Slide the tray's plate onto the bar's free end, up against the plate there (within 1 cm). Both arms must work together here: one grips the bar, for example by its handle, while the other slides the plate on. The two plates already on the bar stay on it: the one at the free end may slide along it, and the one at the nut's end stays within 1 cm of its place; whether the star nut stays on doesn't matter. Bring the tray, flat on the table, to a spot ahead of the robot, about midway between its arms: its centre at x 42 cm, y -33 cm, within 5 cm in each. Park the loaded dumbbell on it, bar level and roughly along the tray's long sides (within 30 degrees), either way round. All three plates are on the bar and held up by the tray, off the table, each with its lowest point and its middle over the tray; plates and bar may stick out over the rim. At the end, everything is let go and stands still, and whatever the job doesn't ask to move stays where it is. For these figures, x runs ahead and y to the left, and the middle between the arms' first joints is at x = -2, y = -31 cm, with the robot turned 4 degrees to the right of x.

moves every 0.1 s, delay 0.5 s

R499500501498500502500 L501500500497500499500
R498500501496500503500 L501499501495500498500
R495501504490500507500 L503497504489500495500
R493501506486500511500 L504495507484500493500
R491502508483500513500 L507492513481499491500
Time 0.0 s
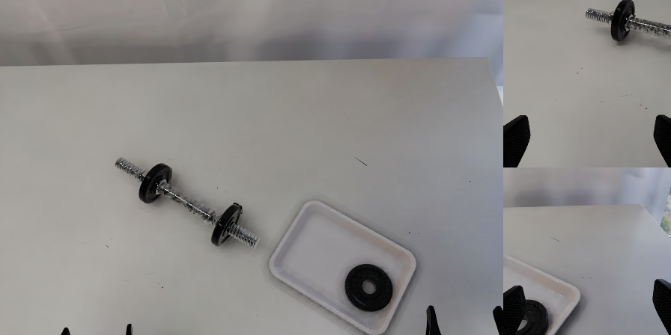C564 R583696280504525597600495497100 L429708274490546588599509507100

R490503508482501514500 L508491517479498490500
R489505508482502514500 L512489524480497488500
R488507508482503514500 L514488529480496486500
R488509508482505512500 L516488534482493486500
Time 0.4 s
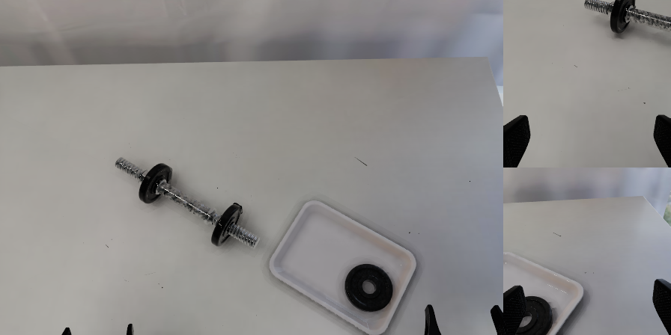C564 R582697281502534594600500497100 L430708274491555583600506507100

R489510508482506510500 L518488537483492486500
R493507506487506505500 L515492527488492488500
R495508506488506503500 L514494527489491490500
R496511507487507503500 L516495530488490490500
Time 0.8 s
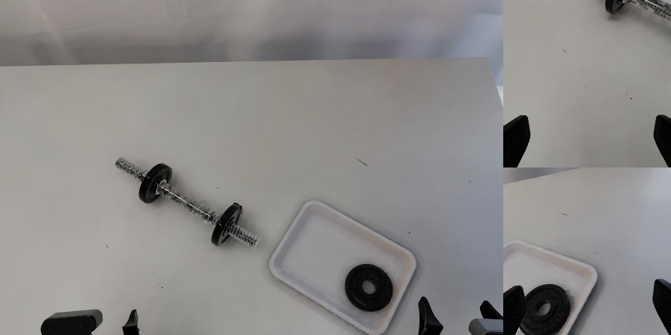C564 R580698283498550587599513494100 L432705280497572570600496509100

R496510506488506503500 L515495528490490491500
R495512506488507502500 L516496531490489491500
R493514506486507501500 L517498533490488491500
R495513506488507500500 L515499529491490493500
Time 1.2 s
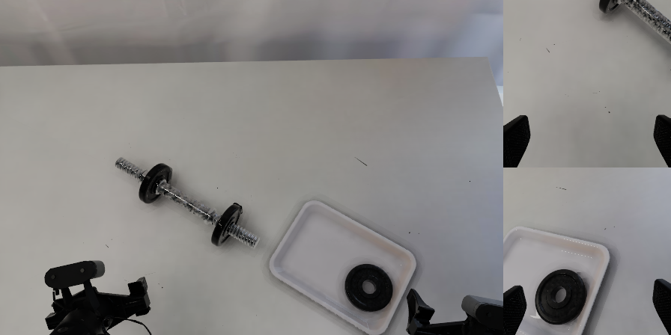C564 R575701285496565576596522485100 L437701292503583556597484519100

R495515506488507498500 L515502530491488493500
R495518506487508498500 L517504533489486493500
R496515505488507498500 L515504529491488494500
R496517505488508496500 L515506530491487495500
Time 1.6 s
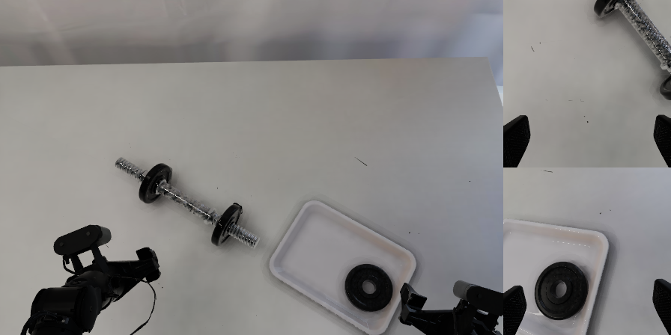C564 R574704286498574567594524476100 L441700301506588547592477531100

R495520506488509495500 L516509532491486495500
R495518505489509495500 L515509528491487496500
R496518505491509494500 L515511529492486496500
R496519505491509493500 L516513530491485496500
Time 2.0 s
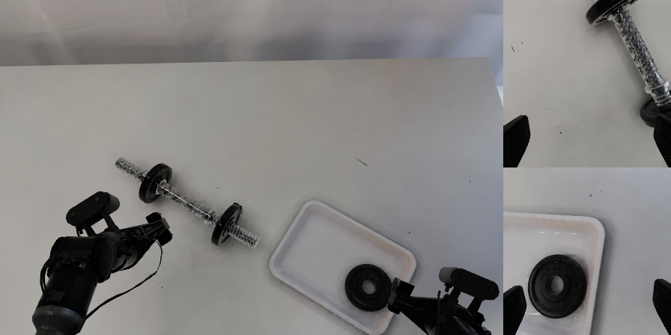C564 R571710288504584554591519463100 L446701314507592538583473548100

R497517505492508493500 L515512528492486497500
R499513504494506494500 L513512525493488497500
R501508502496504495500 L511511521495490498500
R501506501497502496500 L510510518496491498500
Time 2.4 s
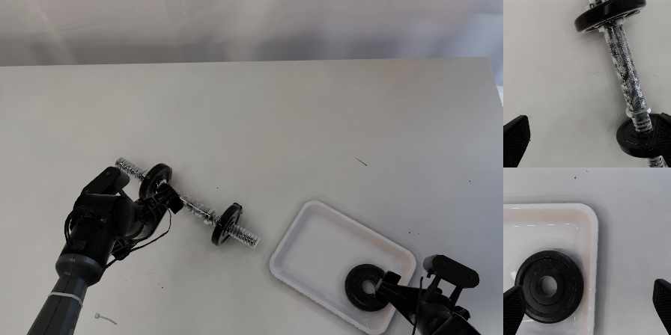C564 R569716290513590542588509453100 L451704324507595531574474562100

R501504500498502497500 L509508514496492499500
R501504500498501497500 L508507511496494499500
R502503500498501497500 L506505508497495500500
R502502500499501497500 L505505506498496500500
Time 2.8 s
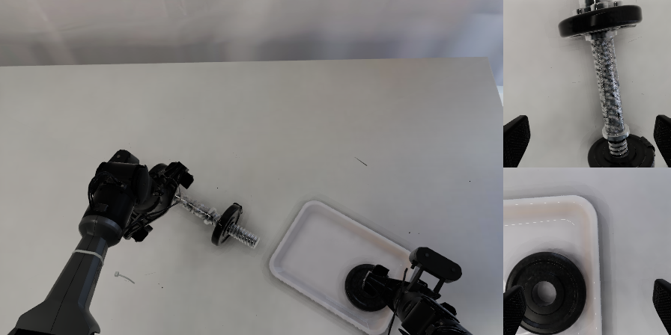C564 R567721291520592535585502447100 L454708334507597525563476574100

R502501500 L505504506498496500500
R503500500 L506504506498497500500
R503500500 L505505506498497500500
R503500500 L505504505498497500500
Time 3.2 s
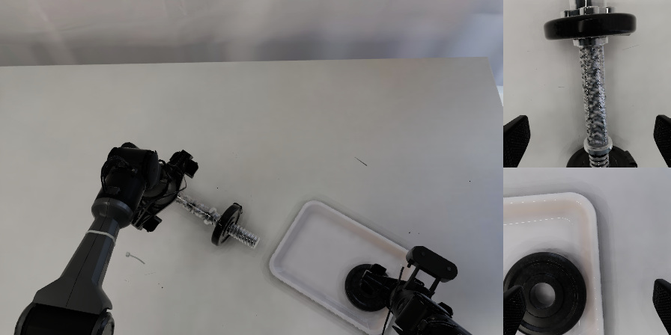C564 R567722291521592533584500445100 L456710338506597523556478579100

R503500500 L504503502
R503501500 L503501500
R503501500 L502501499
R502500500
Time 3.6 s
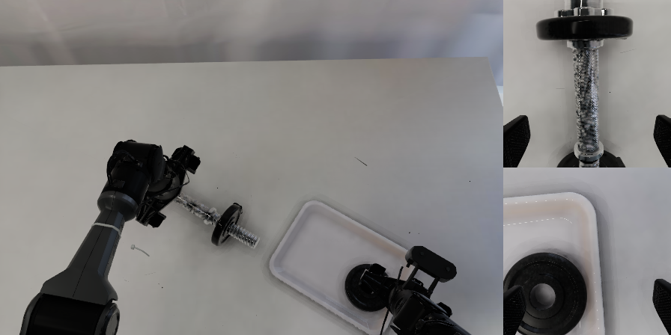C564 R567722292522592533583500444100 L458712341506597522553478582100

R502501500
R503501500
R503501500
R502500500
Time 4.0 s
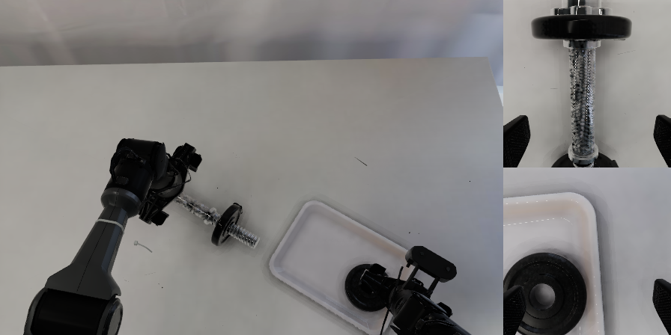C564 R567722292522592533583500444100 L458712342506597522551478583100

R502500500
R503500500
R503501500
R503501500
R502501500
R505504503499499498460 L501505499500500500460
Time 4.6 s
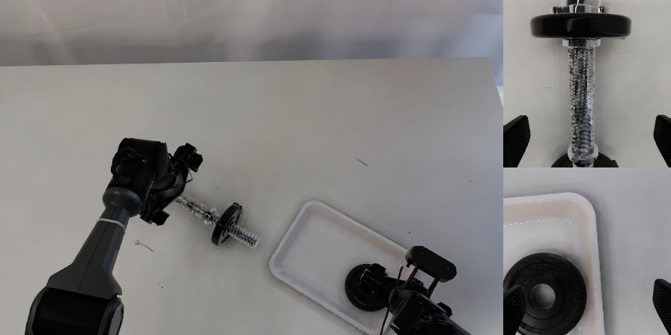C564 R567722292522592533583500444100 L458712342506598521551479583100

R507507506499499498460 L502511498500500500460
R512514514499499498460 L503523497500500500473
R516520520499498498473 L503534498500500500492
R518524523500497498486 L503539502500500500489
R518526523500496498500 L502539505500500500490
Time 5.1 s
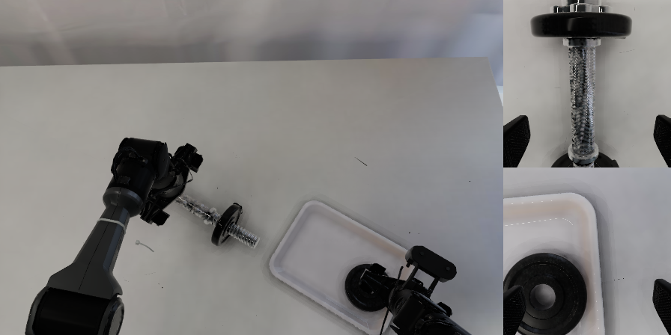C564 R567722292522592533583500444086 L458712341506598521551479583086

R515527518499497499500 L502530506501500499494
R512528514 L502522505
R508523508 L501512503
R506517504 L501506501
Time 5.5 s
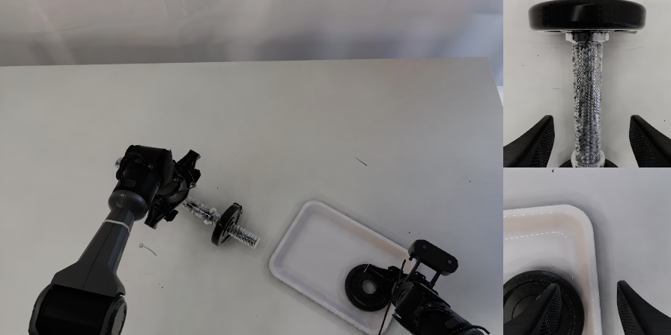C564 R571727297523592532583499444040 L459721341505598520552480583055

R504510501500499499460 L501503500500500499460
R504506499499500499460 L501503499500500499460
R503505498499500499475 L501503499500500500463
R503504498499500499483 L502502500500500499473
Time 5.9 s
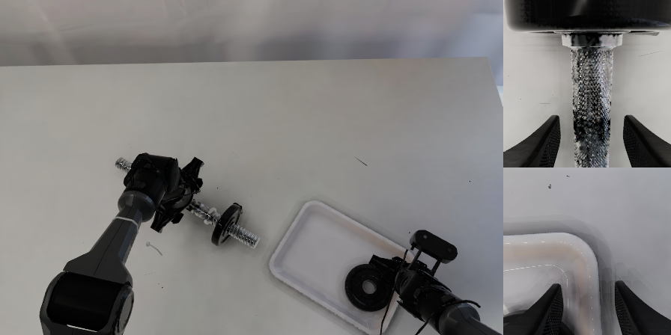C564 R575735303523592532584498446040 L460729342505598520552480583050

R503504498499500499483 L502502500500500499473
R503504497498500499483 L501502500500500499473
R500501500499499500490 L500503496499499499490
R498499503501498501490 L498505492497497499490
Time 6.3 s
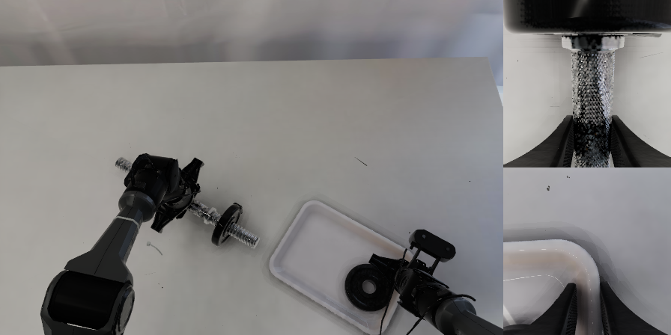C564 R575737304523592533584499446017 L460729342505598520552480583027

R493495510502497502490 L495507484494492499490
R488491516503495503490 L493509476492487499490
R485491522503493502490 L491509472492481497490
R485492525503492501490 L491509469491477496490
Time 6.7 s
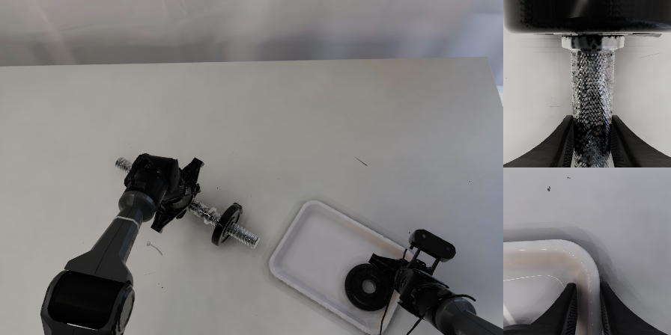C564 R575737304522592533584499446017 L460729342505598520552480583027

R486495526503492500490 L491509466491475496490
R486496525502492500490 L492508463492475495490
R486496524502492499490 L493509457492476495490
R486496523502492499490 L494508452492477495490
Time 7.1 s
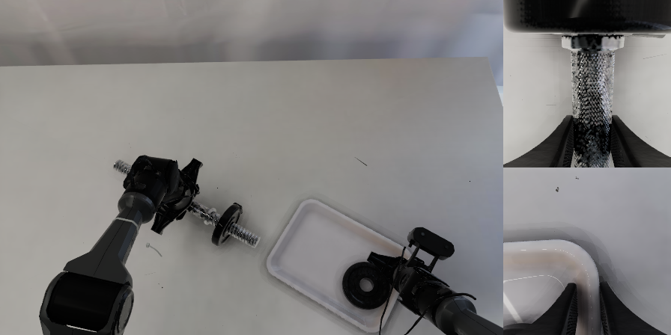C564 R573736306519592535585502448016 L459729340504598520545480587027

R486496522501493499490 L496508447492482495490
R485496521501493498490 L497508445492486496490
R484496520501493498490 L497508443493493497490
R484496519501493498490 L497508443493497498490
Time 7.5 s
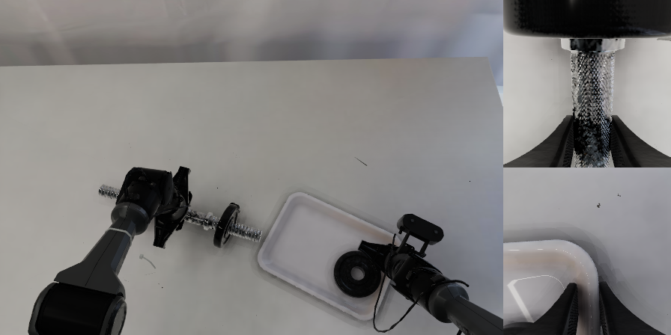C564 R568735313516591538588504453015 L456729333503598519524481595027

R486497518501493498490 L497507444494501498490
R486497517500493497490 L497507445495503499490
R486497517500493497490 L498505458498503499490
R486497516500493497490 L499503471500503499490
